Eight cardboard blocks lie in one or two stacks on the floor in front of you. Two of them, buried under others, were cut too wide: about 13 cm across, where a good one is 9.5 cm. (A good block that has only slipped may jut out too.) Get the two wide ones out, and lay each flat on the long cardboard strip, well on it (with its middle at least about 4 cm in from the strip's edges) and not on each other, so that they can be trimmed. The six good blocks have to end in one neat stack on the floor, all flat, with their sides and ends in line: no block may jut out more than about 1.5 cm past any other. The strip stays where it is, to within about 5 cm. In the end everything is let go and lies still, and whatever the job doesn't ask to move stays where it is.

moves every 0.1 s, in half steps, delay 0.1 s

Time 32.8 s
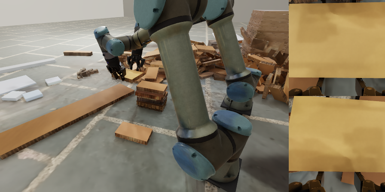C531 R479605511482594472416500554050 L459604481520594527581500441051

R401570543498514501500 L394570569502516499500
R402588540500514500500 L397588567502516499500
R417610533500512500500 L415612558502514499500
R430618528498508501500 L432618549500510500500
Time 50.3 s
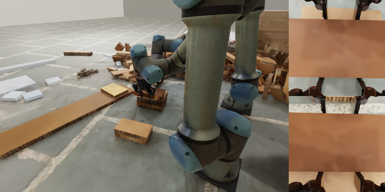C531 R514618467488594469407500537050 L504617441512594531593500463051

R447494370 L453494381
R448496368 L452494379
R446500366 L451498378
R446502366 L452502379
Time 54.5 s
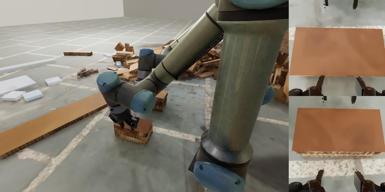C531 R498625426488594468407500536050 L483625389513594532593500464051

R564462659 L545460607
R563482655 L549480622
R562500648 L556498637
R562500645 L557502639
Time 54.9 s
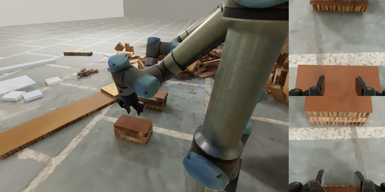C531 R510618457488594468407500536050 L492617411513594532593500464051

R560502642 L557502641
R560502642 L557502641
R553502627 L552502625
R546500612 L545502610
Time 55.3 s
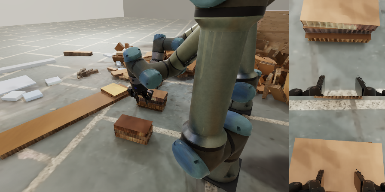C531 R519618479488594468407500536050 L501617433513594532593500464051

R531500577 L530502573
R523502554 L520504551
R510504522 L508504519
R504504512 L503502510
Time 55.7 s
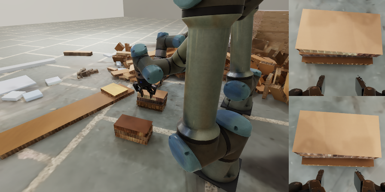C531 R524618492488594468407500536050 L506617446513594532593500464051

hold
hold
hold
hold
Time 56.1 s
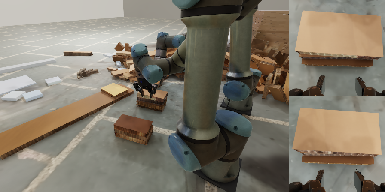C531 R525618493488594468407500536050 L507618447513594532593500464051

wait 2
R500510487500504500500 L504512515500504500500
R497520474500506500500 L509524531500508500500
R496538463500510500500 L513540546500512500500
R492548461500508500500 L516548546500510500500
R492548465500506500500 L514548537500506500500
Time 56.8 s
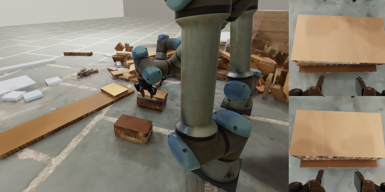C531 R524624489486594469409500541050 L508623453514594531591500459051

R492542471 L511542527
R492524478 L507524518
R493514482 L507514515
R496502485 L504502512
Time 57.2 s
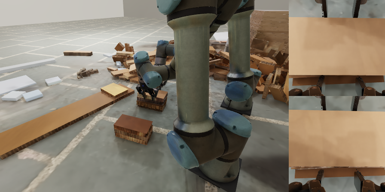C531 R523629485486594469409500542050 L510629457514594531591500458051

R498502488 L503502507
R498500491 L501500504
R499500493
R499500493
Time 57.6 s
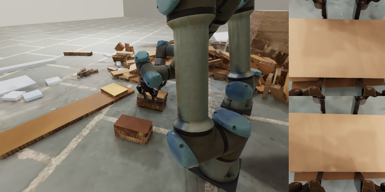C531 R522629484486594469409500542050 L510629458514594531591500458051

R499500493
R499500493
R499500493
R499500493
R499500493
R495488481 L498488494
R489478470 L495478484
R477462442 L481460454
R467454421 L475452433503498500500
R454464388498496501500 L461462400
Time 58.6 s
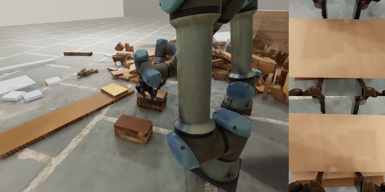C531 R520625479486594469409500542050 L508625453514594530591500459051

R449480372 L456480384502496499500
R442494357498494501500 L449496369
R443498356 L451496368502496499500
R442500354497494500500 L451496368
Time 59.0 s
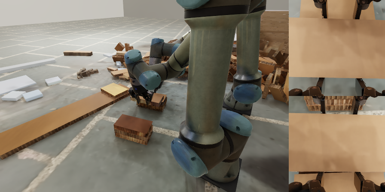C531 R511622458486594469408500540050 L500622431513594531592500461051

R443500356 L451496368503496500500
R442500357497494500500 L450498371
R443498359 L450498371502496499500
R451500375 L457500389
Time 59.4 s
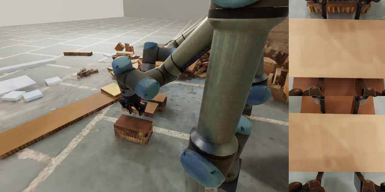C531 R501622433488594469407500538050 L490622407512594531593500463051

R456502391498496501500 L465502405
R471512426 L477510439503498500500
R480520447 L486518460
R493516472 L497516487
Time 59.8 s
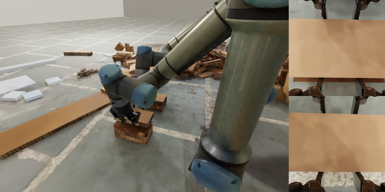C531 R493624416488594468407500536050 L483623390512594532594500465051

R496506483 L500506497
R498498491 L502500506
R498498491 L502498506
R500498490 L502498506
R500498490 L504498505
R500498490 L504498505
R500498490 L504498505
R500506490 L504506505
R501514492 L504514505
R502520490 L505520503
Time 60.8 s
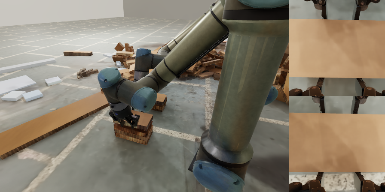C531 R493626415488594468407500536050 L483625389511594532594500465051

R502520490 L505520503
R502514493 L504514502
R502508493 L503510500
R506502501 L501504494
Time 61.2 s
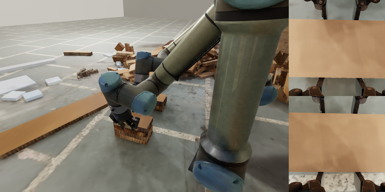C531 R493629415488594468407500536050 L483628389512594532594500465051

R506500508 L498502488
R506500508 L497500490
R502498506 L498500494
R502498499
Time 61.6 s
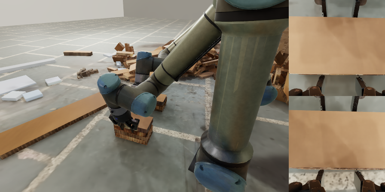C531 R494629416488594468407500536050 L483628387512594532594500465051

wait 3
R505486506 L500488497
R508474517 L499476496
R521452552 L502452506
R533440583 L505438516
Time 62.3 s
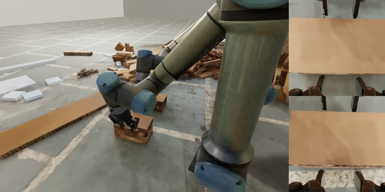C531 R495626418488594468407500536050 L483626387512594532594500465051

R550450626 L520450551
R558472646 L529472574
R562494658 L545494610498502501500
R561498653 L550496624
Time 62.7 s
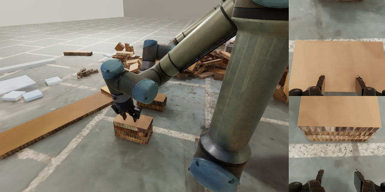C531 R504619440488594468407500536050 L486618396512594532593500465051

R560500649500502500500 L557500639
R559498645 L557502639
R560498642 L555500643
R557500641 L555500643500502500500
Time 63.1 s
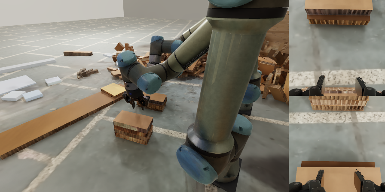C531 R514619467488594468407500536050 L496618421512594532593500464051

R553512627 L550512626
R545522610 L545524610
R530534576 L530534573
R523538551 L521534552
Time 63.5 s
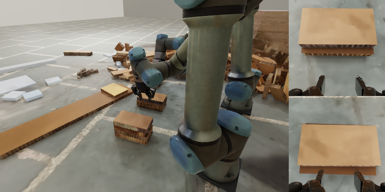C531 R524621490487594468407500536050 L506621444512594532593500463051

R510526522 L508522522
R506512511 L503510510
hold
hold
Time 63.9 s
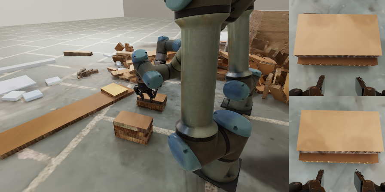C531 R525624493488594468407500536050 L507624447512594532593500463051

hold
R494514489 L503510513
R487524477 L507522528
R482540465 L513538541
R481548464 L512548544
R485550466 L512548537
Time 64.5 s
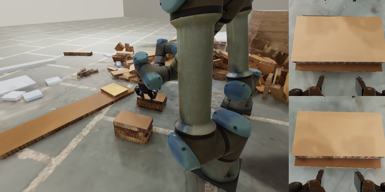C531 R523629489488594468407500536050 L508629452512594532593500463051

R487544472 L511542530
R492526478 L509524521
R493514482 L508512517
R497502487 L504502512
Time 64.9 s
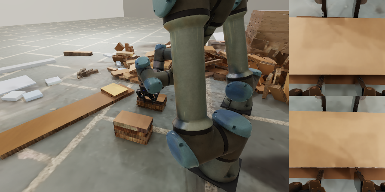C531 R521636485488594468407500536050 L510635457512594532593500463051

R497502490 L505500509
R498500494 L502500506
R498500494 L501498504
R499500496 L501498504
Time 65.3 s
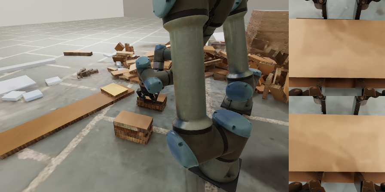C531 R521636484488594468407500537050 L510635458512594531593500463051

R499500496 L501498504
R499500496 L501498504
R499500496 L501498504
R499500496 L501498504
R499500496 L501498504
R495488484 L498488494
R489478473 L495476484
R478446443 L484444454
R470422424 L475420433
R458408393 L462406402
R451412378 L457410389
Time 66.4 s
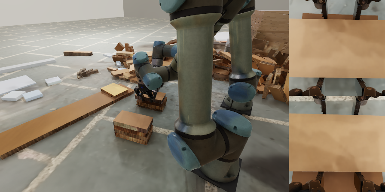C531 R516624472488594468407500537050 L505624446512594531593500463051

R446438362 L451436372
R444456360 L450456371
R445482354 L449482366502498499500
R443492356 L449490366
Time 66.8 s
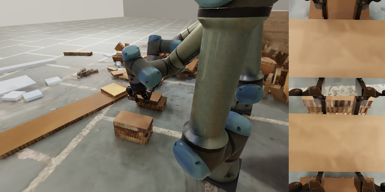C531 R506615449488594468407500537050 L496615422512594531593500464051

R445500357 L451498368
R446500359 L452498369
R452502377 L458500387
R459504394 L465502405
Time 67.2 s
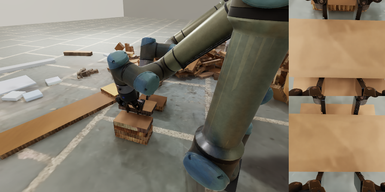C531 R498615427488594468407500537050 L488615401512594531593500464051

R471512428 L477510439
R480518449 L484518461
R490516475 L496516485
R496506485 L502508496
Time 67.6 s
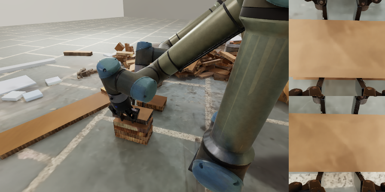C531 R493618416488594468407500537050 L483617389512594531593500464051

R498498494 L504500505
R498498494 L504498505
R498498494 L504498505
R498498494 L504498505
R498498494 L504498505
R498498494 L504498505
R499506493 L504506505
R499514493 L505516503
R499520493 L505522503
R501520494 L505522503
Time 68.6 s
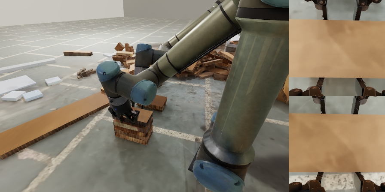C531 R493621415488594468407500537050 L483620389512594531593500464051

R499514496 L504514502
R500508497 L504510502
R503502503 L501502494
R505502509 L498502488
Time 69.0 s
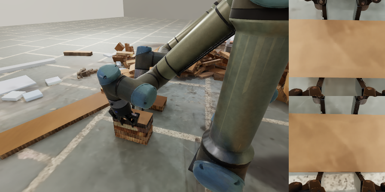C531 R493622415488594468407500536050 L483622389512594532593500464051

R505500509 L498500488
R502498506
hold
hold
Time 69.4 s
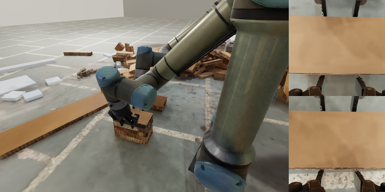C531 R494623416488594468407500536050 L483622387512594532593500464051

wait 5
R503486507 L499488498
R505474516 L497474497
R523448554 L502446506
R533432583 L507430518
R553438630 L521438552
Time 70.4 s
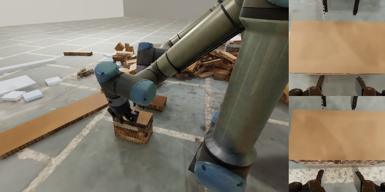C531 R497615424488594468407500536050 L483614388512594532593500464051

R559462647 L531462577
R565488661 L545488610
R561494653 L552496625
R560506649 L557508639
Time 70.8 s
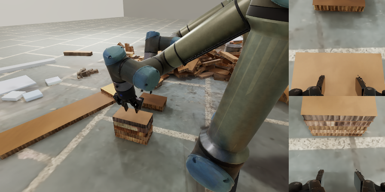C531 R508610451488594468407500536050 L490609406512594532593500464051

R561512646 L559516640
R559542640 L556544640500502500500
R558564636 L553564637
R549590619 L548590621
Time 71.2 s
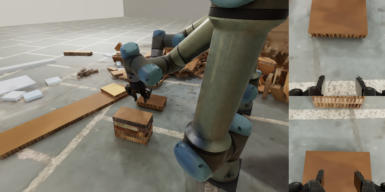C531 R517614474487594468407500536050 L499614428512594532593500464051

R544598606 L543598604
R530582573 L530580573
R523558551 L522556549
R511526520 L509524521
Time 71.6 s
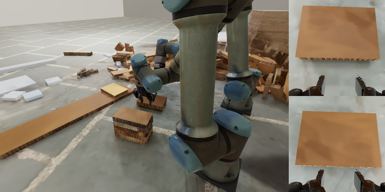C531 R524629491487594468407500536050 L506629445513594532593500463051

R506514508 L502512509
R502504499
hold
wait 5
R498510501500502500500 L500510503
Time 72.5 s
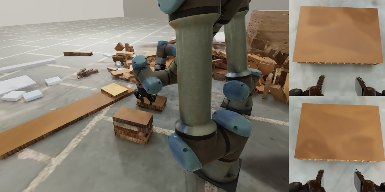C531 R525631493488594468407500536050 L507631447512594532593500463051

R500522503 L498522504500502500500
R495540494 L504540517
R491548482500502500500 L508548529
R490548475 L512546534
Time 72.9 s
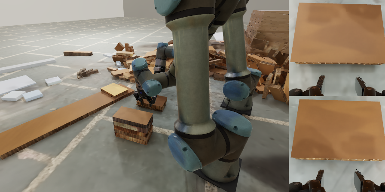C531 R524637492487594468407500537050 L507637449513594532593500463051

R490540475 L508540527
R492524481 L508524519
R492512483 L508514517
R496502488 L507502512
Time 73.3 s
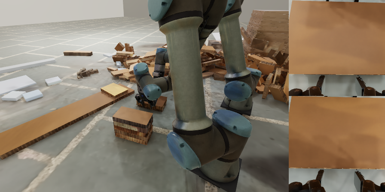C531 R523642489487594468407500538050 L508642453513594532593500463051

R498502491 L505500509
R498500494 L502498506
R499500496 L504498505
R499500496 L504498505
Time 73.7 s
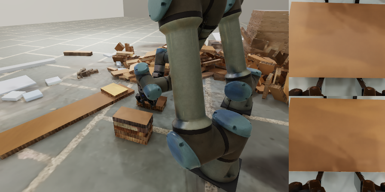C531 R523642488487594469408500538050 L508642454513594531593500463051

R499500496 L504498505
R499500496 L504498505
R499500496 L504498505
R499500496 L504498505
R499500496 L504498505
R488488494 L491486505500504500500
R479478493500502500500 L481476505
R448450493500504500500 L448448506502506499500
R427430492498508501500 L428428506502506499500
